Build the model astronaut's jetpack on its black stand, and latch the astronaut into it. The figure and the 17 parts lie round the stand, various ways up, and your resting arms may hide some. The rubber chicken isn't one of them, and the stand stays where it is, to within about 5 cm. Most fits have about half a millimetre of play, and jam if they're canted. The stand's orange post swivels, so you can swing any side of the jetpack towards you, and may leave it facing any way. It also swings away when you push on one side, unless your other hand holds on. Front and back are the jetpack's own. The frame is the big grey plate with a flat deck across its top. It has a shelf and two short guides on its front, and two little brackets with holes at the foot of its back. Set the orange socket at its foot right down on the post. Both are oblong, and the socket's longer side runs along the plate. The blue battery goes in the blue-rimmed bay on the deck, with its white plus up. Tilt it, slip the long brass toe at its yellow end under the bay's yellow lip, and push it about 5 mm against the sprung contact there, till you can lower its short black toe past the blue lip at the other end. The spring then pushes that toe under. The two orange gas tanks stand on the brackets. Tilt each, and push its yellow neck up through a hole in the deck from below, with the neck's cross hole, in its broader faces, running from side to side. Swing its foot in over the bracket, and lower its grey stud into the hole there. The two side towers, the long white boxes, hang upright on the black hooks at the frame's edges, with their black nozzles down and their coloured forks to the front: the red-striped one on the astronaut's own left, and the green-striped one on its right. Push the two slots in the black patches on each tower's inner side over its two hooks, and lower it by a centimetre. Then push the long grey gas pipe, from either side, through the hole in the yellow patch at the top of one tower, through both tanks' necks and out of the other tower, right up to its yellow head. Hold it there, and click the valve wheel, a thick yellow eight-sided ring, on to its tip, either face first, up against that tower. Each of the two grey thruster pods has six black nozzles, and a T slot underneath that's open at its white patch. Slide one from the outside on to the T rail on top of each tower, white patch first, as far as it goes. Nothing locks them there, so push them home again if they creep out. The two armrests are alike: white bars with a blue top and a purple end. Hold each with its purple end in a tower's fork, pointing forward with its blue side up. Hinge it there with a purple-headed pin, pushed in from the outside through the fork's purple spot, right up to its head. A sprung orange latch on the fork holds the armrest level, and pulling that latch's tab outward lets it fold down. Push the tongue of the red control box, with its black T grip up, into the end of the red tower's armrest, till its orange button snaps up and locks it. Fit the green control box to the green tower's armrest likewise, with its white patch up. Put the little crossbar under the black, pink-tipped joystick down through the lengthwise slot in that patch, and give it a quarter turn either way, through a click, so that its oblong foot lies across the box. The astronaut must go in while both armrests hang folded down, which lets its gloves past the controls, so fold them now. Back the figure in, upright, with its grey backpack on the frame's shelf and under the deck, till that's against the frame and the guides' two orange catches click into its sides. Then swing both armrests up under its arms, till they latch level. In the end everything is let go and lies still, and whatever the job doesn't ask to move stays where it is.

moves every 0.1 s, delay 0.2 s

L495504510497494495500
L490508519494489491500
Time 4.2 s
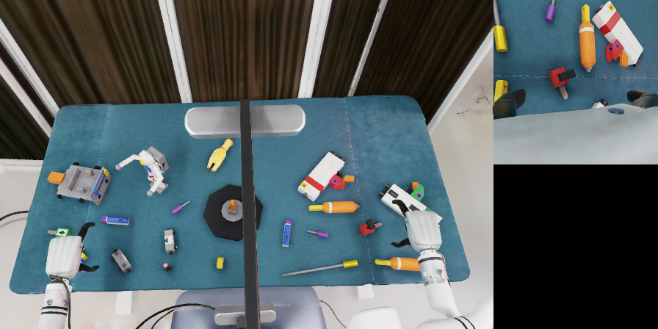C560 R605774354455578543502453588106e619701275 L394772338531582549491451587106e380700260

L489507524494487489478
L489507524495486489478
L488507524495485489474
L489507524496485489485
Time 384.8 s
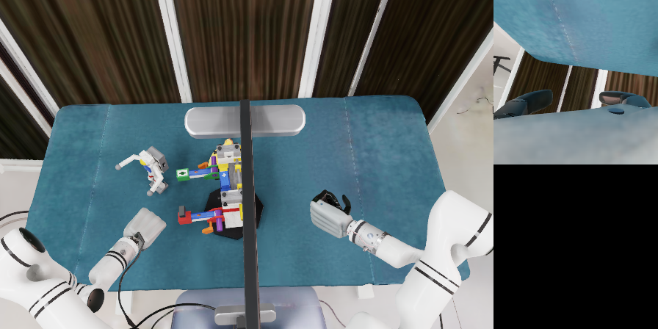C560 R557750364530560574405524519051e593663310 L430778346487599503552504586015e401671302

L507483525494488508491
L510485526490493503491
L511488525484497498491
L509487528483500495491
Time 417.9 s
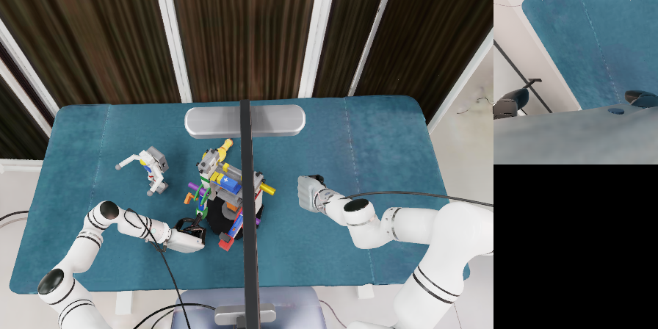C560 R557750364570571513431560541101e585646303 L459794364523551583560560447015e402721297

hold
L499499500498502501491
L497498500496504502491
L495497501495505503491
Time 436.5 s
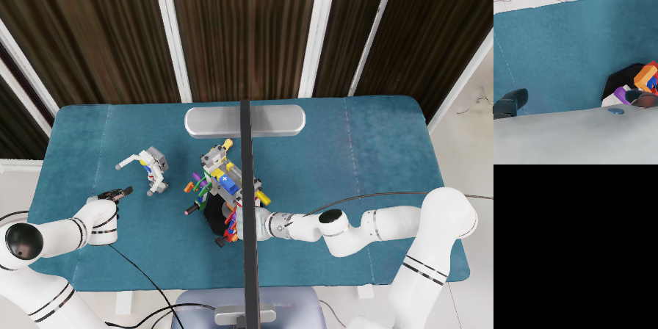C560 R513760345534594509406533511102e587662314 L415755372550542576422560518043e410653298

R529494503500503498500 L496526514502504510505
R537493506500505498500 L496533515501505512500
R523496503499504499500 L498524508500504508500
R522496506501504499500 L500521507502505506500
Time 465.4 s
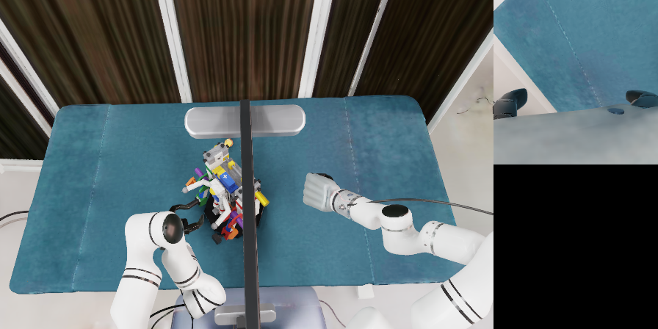C560 R557750363548586516418538543103e602654293 L461770362558543569419518556048e453690321

L480454507487490491515e454422472
L489459507488496488518e451434462
L494461507490501485513
L494466505493505483517
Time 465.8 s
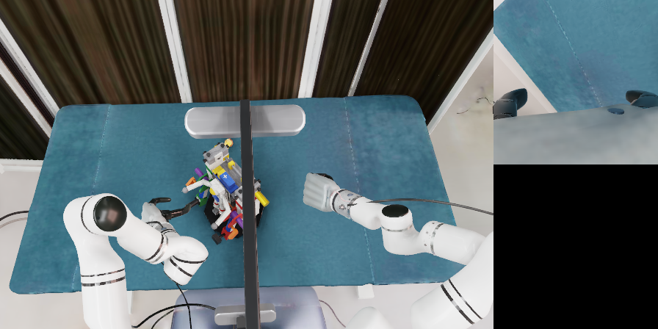C560 R557750363548586516418538543103e602654293 L452754363556552565417538541068e434661314

L496468504496506482513
L500471500499507483519
L504472499501508483515
L514478492499509487512
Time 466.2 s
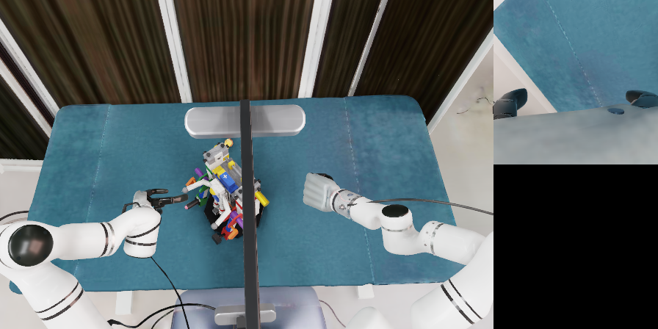C560 R557750363548586516418538543103e602654293 L452742363573544553432559545087e416646296

L522482488498508490507
L523486490499507492505
L523494489498506495500
L528502486496507497500
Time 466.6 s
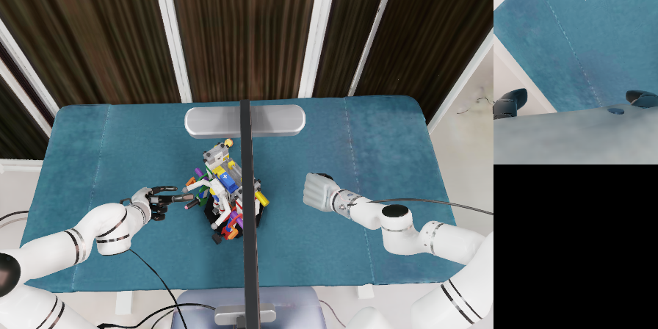C560 R557750363548586516418538543103e602654293 L459734360586531541450569552099e410642285

L535504484496509496500
L521503490498505497500
L520505492499504498500
L524508492500505498500
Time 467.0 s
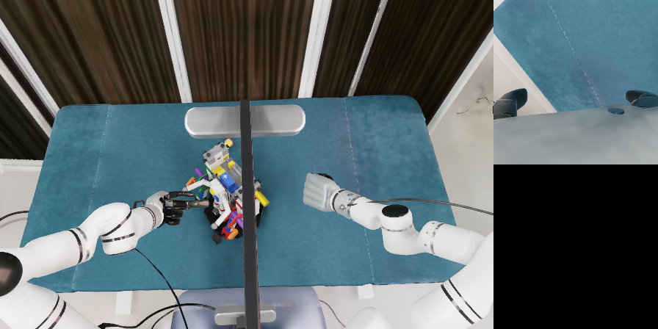C560 R557750363548586516418538543103e602654293 L470734355591528531458573554099e411642287

L526508490500506498500
L521507491499506499500
L516506493499504499500
L513504497501502498500
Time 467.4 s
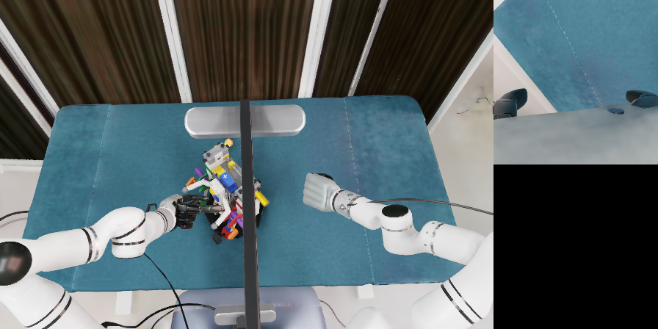C560 R557750363548586516418538543103e602654293 L478736353593526526464574556099e412644291

L511504497
L509505497501502499500
L508504498
L507504497500502500500
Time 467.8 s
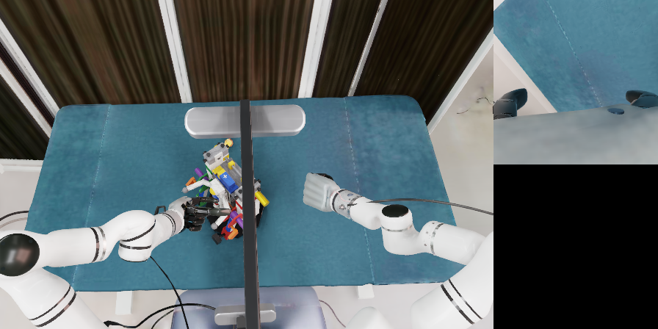C560 R557750363548586516418538543104e602654293 L483737352594523524467574558099e413646294

L507504498501501499500
L508503499
L505504497
L502502498
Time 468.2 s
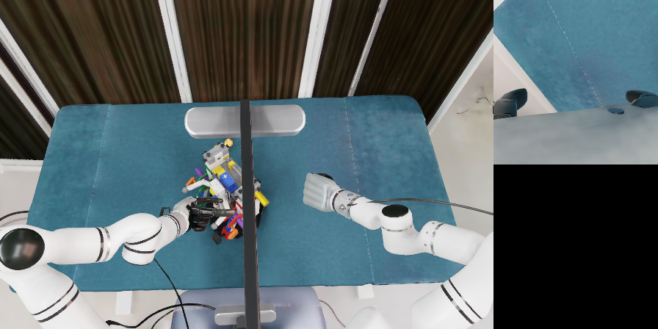C560 R557750363548586516418538543104e602654293 L486738352595522523468574560099e414648297

hold
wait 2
L509503500500501500500
L517506500
L522506500
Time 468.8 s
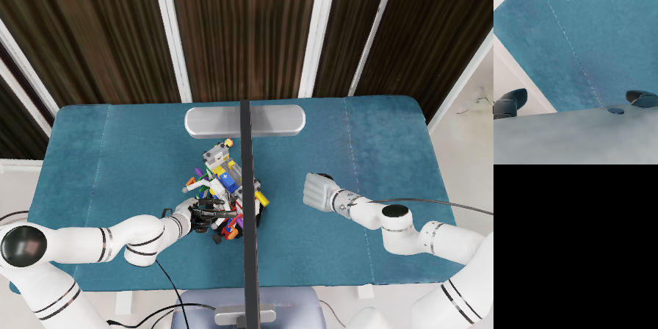C560 R557750363548586516418538543104e602654293 L487739351595522523468574560099e415649299

L521507500
L518504503
L514502504
L515501506
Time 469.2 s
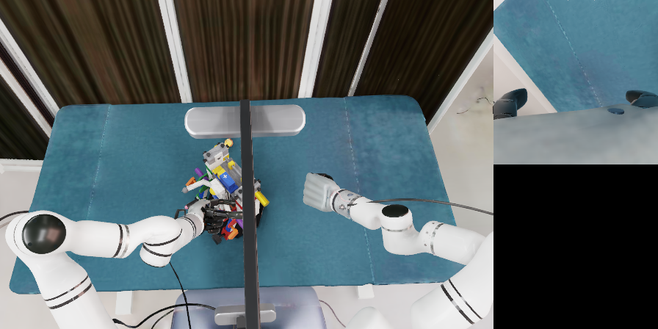C560 R557750363548586516418538543104e602654293 L495741352595522522469574560099e419652304

L518501506
L521500509
L522500511
L520499513
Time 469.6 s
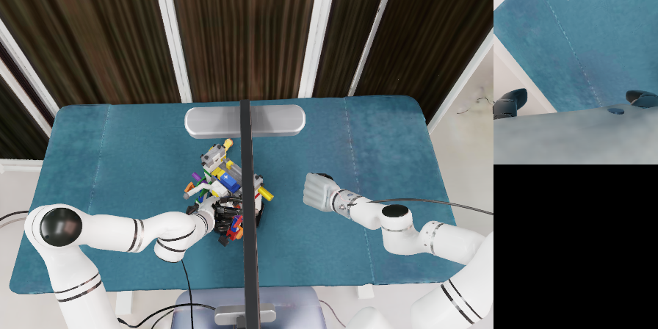C560 R557750363548586516418538543104e602654293 L501742355595522522469573560099e425654308

L517499513
L513500513
L511500513
L505500502
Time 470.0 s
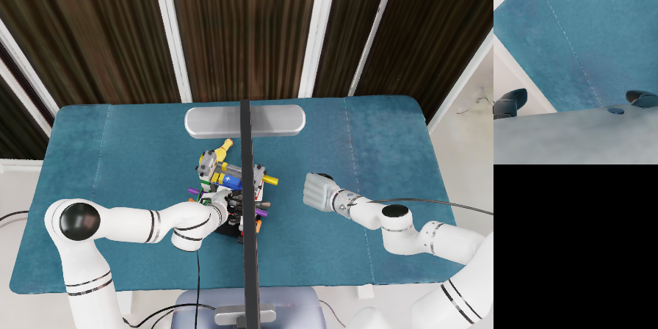C560 R557750363548586516418538543104e602654293 L508742359595522522469573560099e430655311

L500500493
L498501491
L498499493
L498498494e501493496
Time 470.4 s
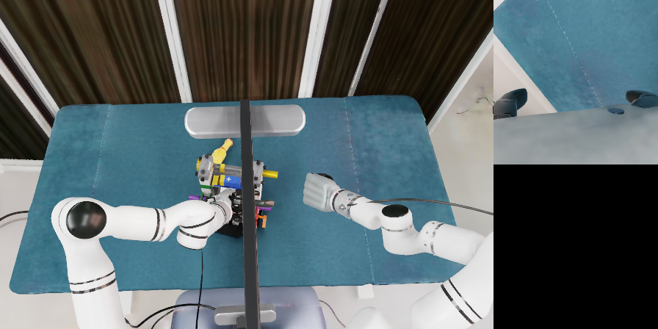C560 R557750363548586516418538543104e602654293 L510742359595522522469574560099e432656312

L498498493e501493496
L498499494
L498500494
L498499495
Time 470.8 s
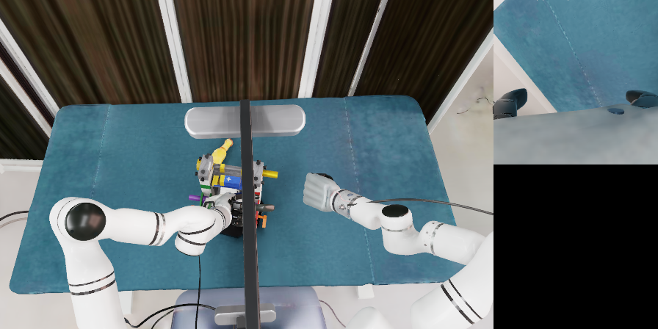C560 R557750363548586516418538543104e602654293 L510742356595522522469574560099e433654311

L499498497
hold
hold
hold
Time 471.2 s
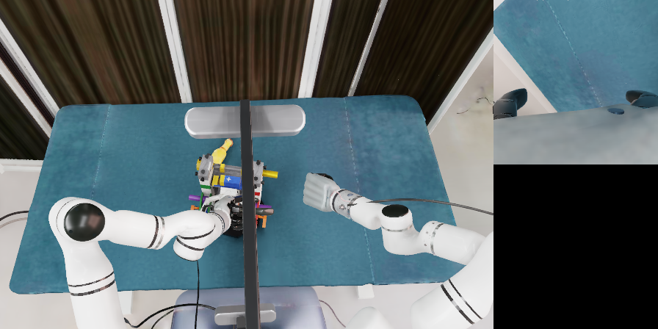C560 R557750363548586516418538543104e602654293 L509742354595522522469574560099e432654310

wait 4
R497504499498503505500 L494504487497501501500
R494508498496505509500 L488507473495502501500
R493510498495506511500 L485508468494501501500
R492511497495506511500 L480513476492499504500
R492511497495507511500 L474518483490497506500
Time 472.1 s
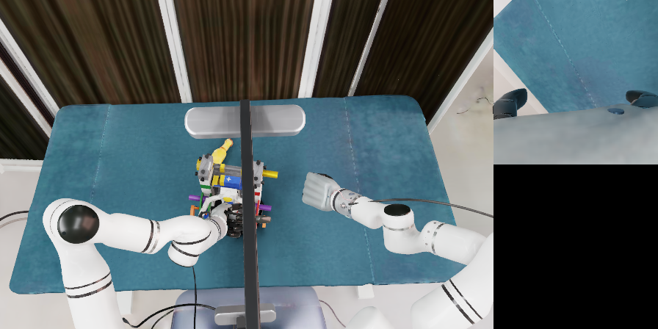C560 R555752363542590510417533545104e604656293 L507743348595524520469576557099e431653309

R493510497495507511500 L473519488490496505500
R494510498494506510500 L471520495492494504500
R493510497494506510500 L470521501493492504500
R492510497494506510500 L468523502494492505500
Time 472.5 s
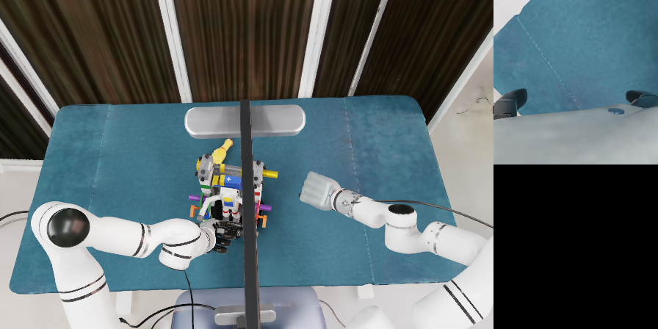C560 R553756362528596500417525551104e607662293 L498750340593532519463580547099e427651307

R493511497494507511500 L469522506496494501500
R494511497494507510500 L469523509498497496500
R494511496493507510500 L468524509498497494500
R493510497493507510500 L468523511498497492500e468519496
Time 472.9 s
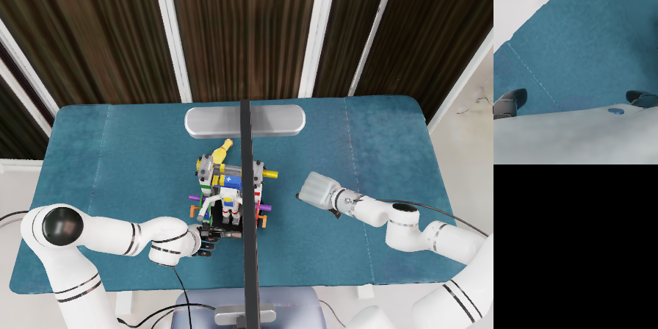C560 R550760361514598489419518556104e608666295 L487758342591535524458582539099e422654307

R494511497494507510500 L470522514499498491500e467522494
R492511496494506510500 L469522515500499490500
R494511497493507510500 L471522516499499490500
R494511497493507510500 L471523517498500490500
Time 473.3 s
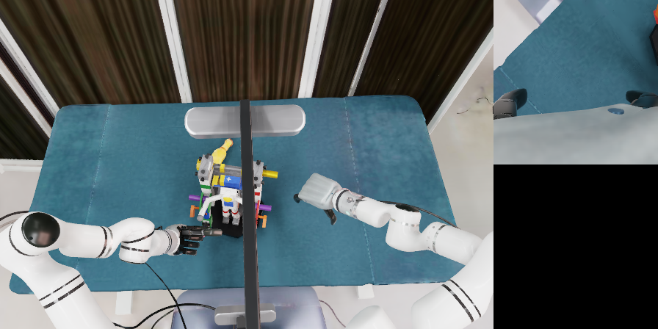C560 R547764359499598479423513562104e610670296 L475766347594524525467586539099e410662306

R493510497493507509500 L473521519498501489500
R493511496493507509500 L474521520499501489500
R494511496493506509500 L477520521499503490500e508529516
R494511496493506510500 L479521520499504489500
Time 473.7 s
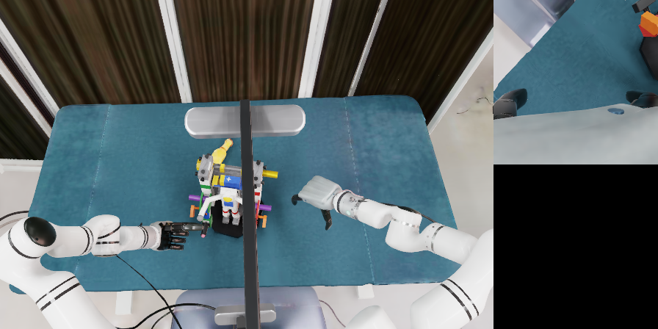C560 R545768358484594470428510569104e610674297 L463774354597510523481590538099e405670306

R494512496492507510500 L483525520500507489500
R492513496492508511500 L488527522499507488500
R493511497493506509500 L495523516499506490500
R493512496492507510500 L508516505499508490500
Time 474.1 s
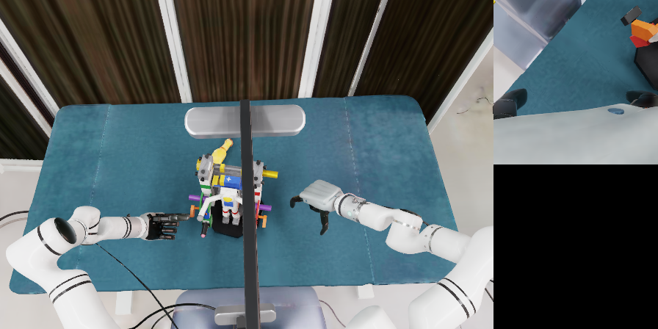C560 R543773357468587462434508575104e610678299 L455781364598494518498592539099e408687311

R491514496490509512500 L520511498498509489500
R489516495489510513500 L516507495499507493500
R490516495489509513500 L507506493500504498500
R489515495489509514500 L500503497
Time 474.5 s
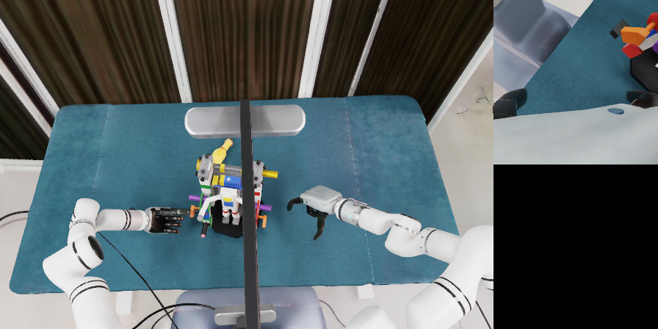C560 R540778356451575456442509581104e610684301 L458786368598481509514591538099e413709311

R489516495489509513500 L499502498
R488515495489509513500 L499502498
R488515495489509513500 L499502499
R487515496489509513500
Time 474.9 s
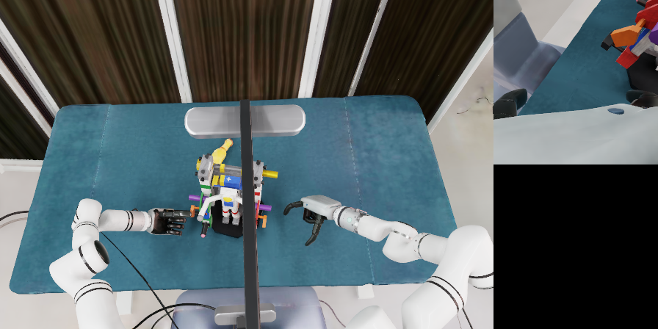C560 R536784354432556454452514587104e608692303 L459787367598480507516591538099e414714311

R486514496489509514500
R486514496489508514500
R485514496489508514500
R483512497489507513500
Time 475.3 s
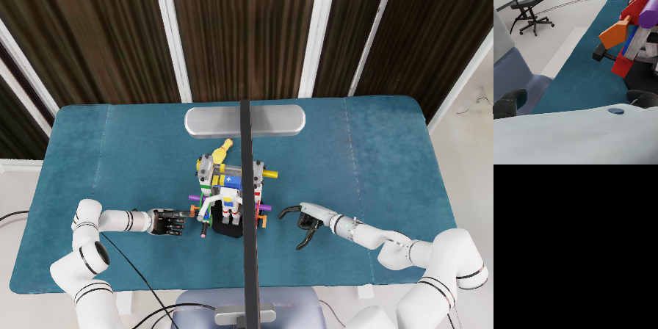C560 R531789353417534456461520590104e605702305 L459787367598480507516591538099e414714310

R482510497489507514500
R483508499491506513500
R484507498492505511500
R487504499494504509500
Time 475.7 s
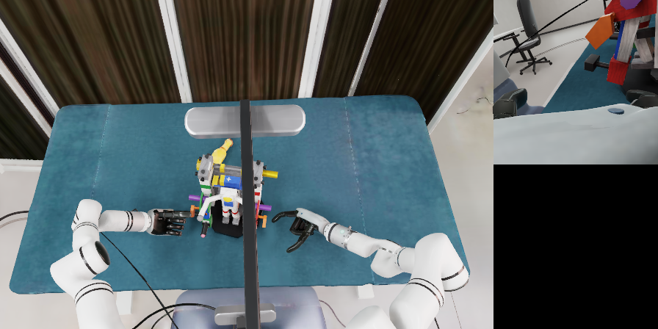C560 R525794352408510463467529590104e601711306 L459787367598480507516591538099e414714310

R492503499497502505500
R494502500497502504500
R493501501496503505500
R492501500496502506500
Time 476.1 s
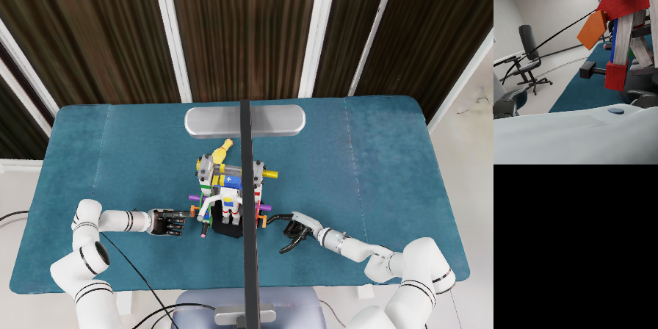C560 R521795352405498468469532589104e597718306 L459787367598480507516591538099e414714310

R492501500496502506500
R492502500497502505500
R493501499498501504500
R497500499
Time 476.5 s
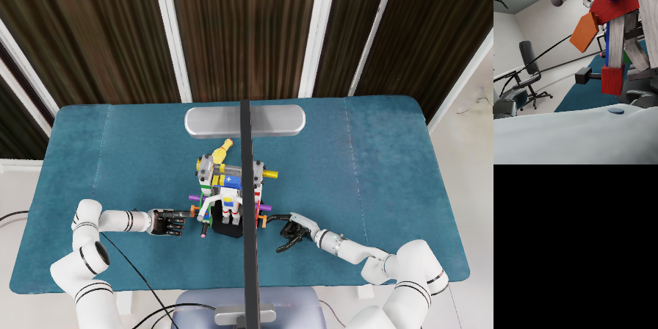C560 R518795352405488472469535588104e595721306 L459787367598480507516591538099e414714310

hold
hold
hold
R490501501 L509500498
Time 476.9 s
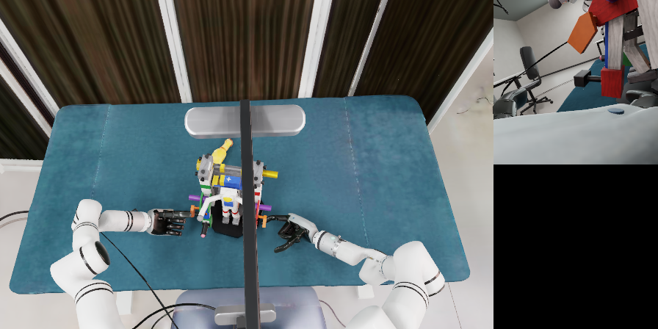C560 R517796352405486473469536588104e594723306 L459787367598480507516591538099e414713311

R480501503 L518499496499499500500
R477498500 L520494495
R481496497499501502500 L515493494
R489493488494501502500 L505492487
R494489479490501503500 L498491481
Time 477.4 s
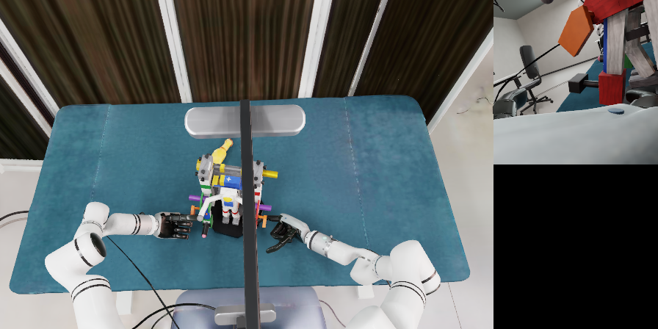C560 R510796352405486472469535588104e593723306 L465787364598480508516592537099e413706313

R498486479488501502500 L494488479
R499484481488501502500 L494487479
R499481483489500502500 L495483481
R498479484489500502500 L495482482
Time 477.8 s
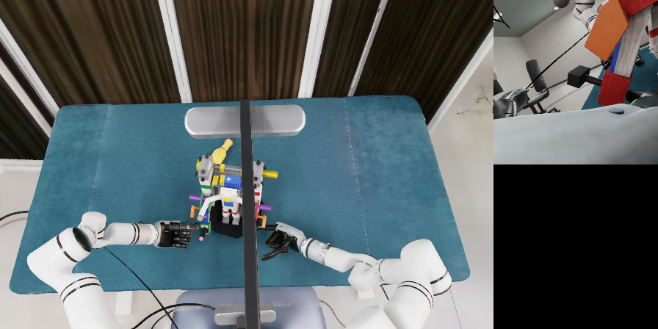C560 R507791343406479475468547582104e597718306 L465784355598480507516592537100e408698312

R498478486489500501500 L495479485
R498476487489500502500 L495478486
R499474491489500502500 L496475488
R500474492489500502500 L497474489
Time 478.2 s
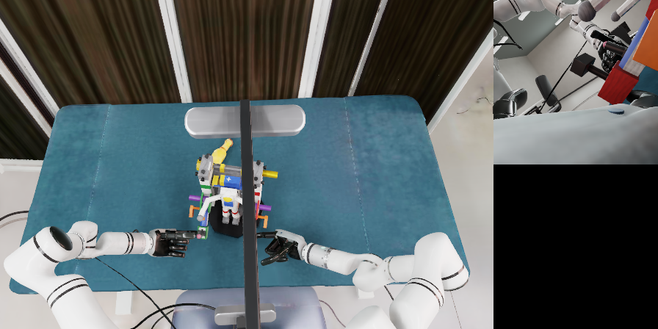C560 R506782336406473479466559573104e601709307 L464778347598480508516592537100e403688308

R500476495491500501500 L498475493
R500479497493499501500 L499477496
R500481499493499501500 L499479498
R500481498494499501500 L499481498
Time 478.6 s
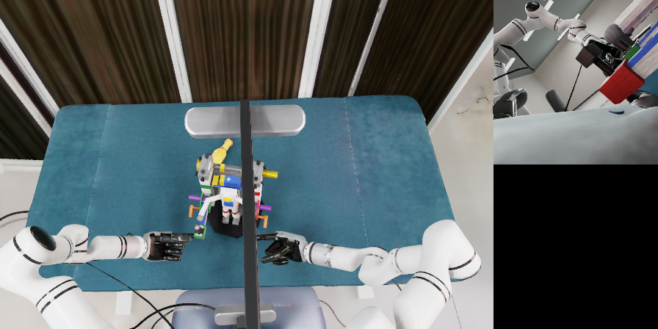C560 R506772334407467485465569564104e602698310 L463769343598480509516592536100e401679305

R500488499 L500488499
R500496499 L501494500
R500509499 L501507500
R500516499 L500515500
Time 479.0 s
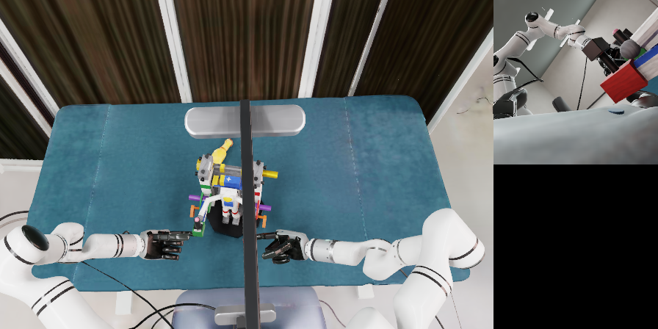C560 R506766333407465486464573559104e600691312 L462763342598480509516592537100e400674303

R500516499 L500515500
R500512499 L501512501
R500511499 L502510501
R500511499 L501509501
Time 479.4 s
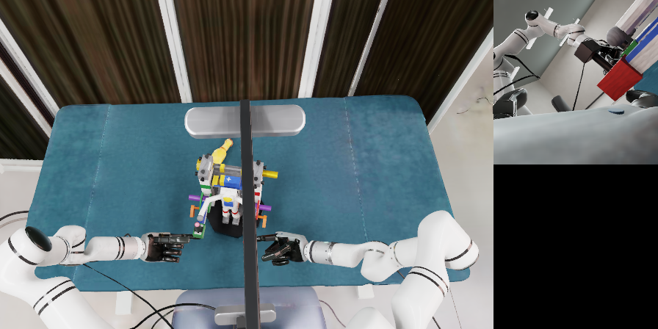C560 R506771333407465486464573559104e600695313 L462768341598480508516592537100e400678304

R500509499 L501507501
R500508499 L501507502
R500507499 L501507502
R500507499 L501507502
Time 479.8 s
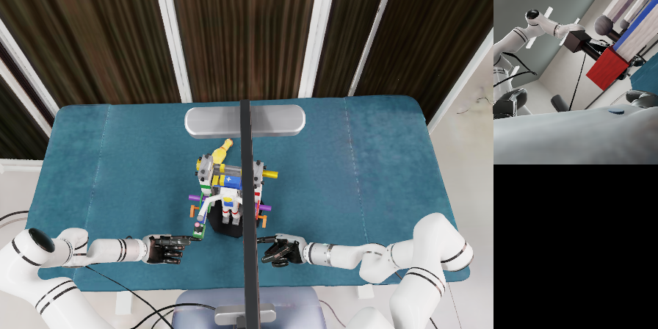C560 R506775333407465486464572559104e599698313 L462772341598480508516592537100e400681305

R501506500 L501505501
R501504499 L501502501
hold
L501499502
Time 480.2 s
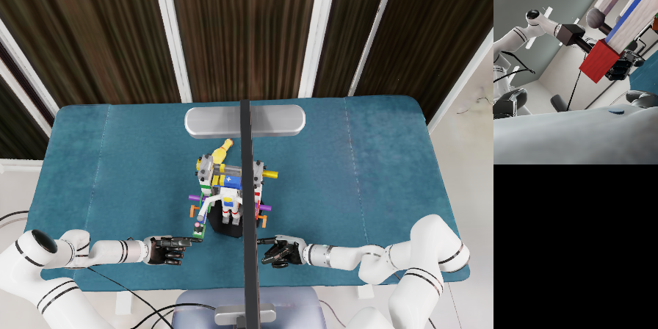C560 R506777333407465486464573559104e598700313 L462775341598480508516592537100e400684305

L501499502
hold
hold
hold
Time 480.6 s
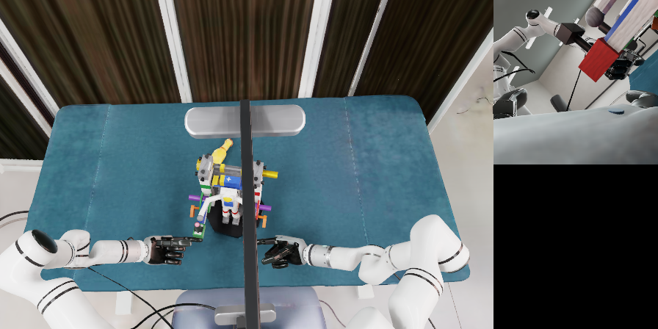C560 R506778333407465486464573559104e599700312 L462774342598480508516592537100e399684305

R513498498500502497500 L490494510505498498500
R526497495499505494500 L480487519510497495500
R522498500499505495500 L483491515507497497500
R524483504502505494500 L480482516509497497500
R531466506506506492500 L473469522514497496500
R533469517507508492500 L467477529513496496500
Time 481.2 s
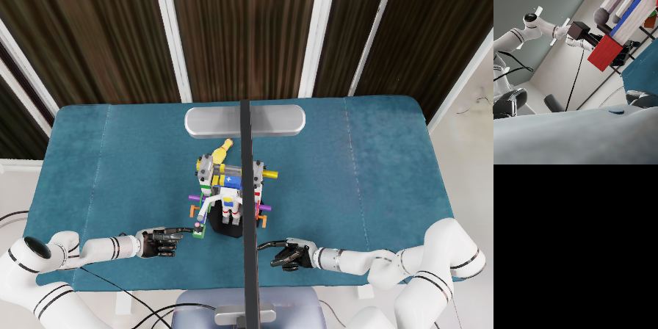C560 R514776331405472490471575560104e604695308 L457770347596475508518586547100e396686302

R528479524506508493500 L473489529510497497500
R522482525507507493500 L480496526508498497500
R515488528506506494500 L493499518506500497500
R508494529503506497500 L504503511503502497500
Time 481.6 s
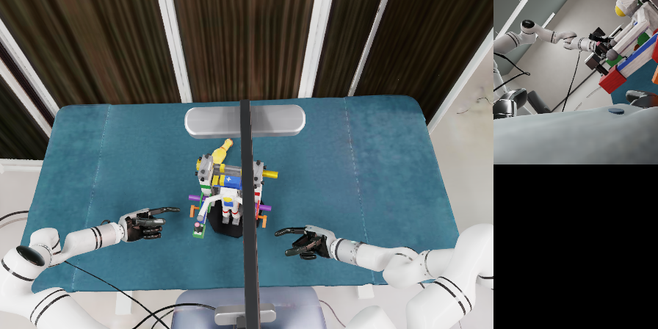C560 R525766338402483496484570570104e610682300 L445763358595470508519576562100e394690299

R504498525503503497500 L508503507502503497500
R502498520503502498500 L507503506502503498500
R501498516503502499500 L506502505
R501498510 L505501502
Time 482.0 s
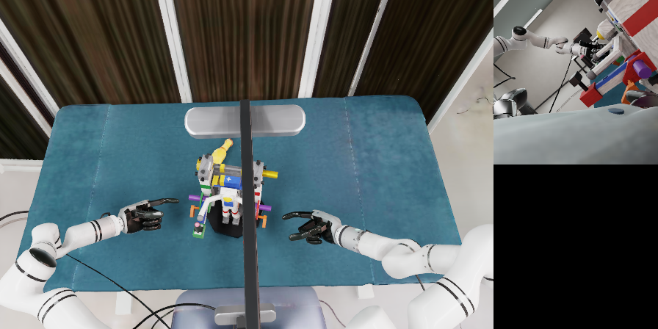C560 R528764348401488501493566574104e610679299 L445763363594466505523572565100e395697300

R497499508 L503500500
R495501507e495501508 L502500500
R494501507501499500500
R495501506
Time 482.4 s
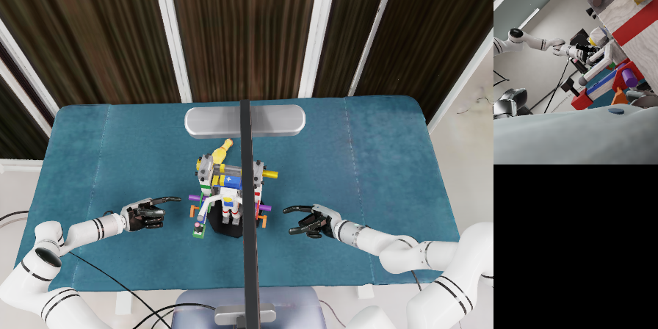C560 R528764352401489502494565576104e609680301 L446764364594465504524572565100e396700301

R494501506
R495502506500499501500
R497501503
hold
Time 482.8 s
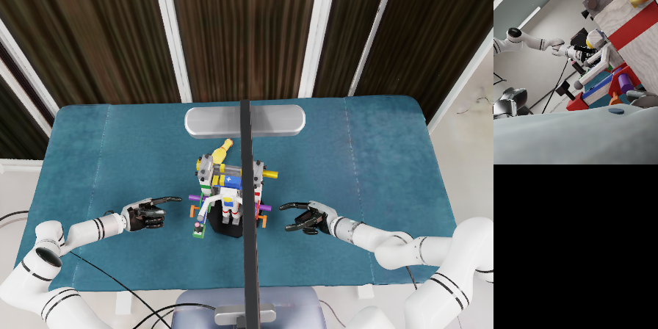C560 R526764354401489501493564576104e607680303 L446764364594465504524572565100e397700301

hold
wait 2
R493500499 L506500504501501499500
R487501498501501500500 L512500508
R485500500 L514500504
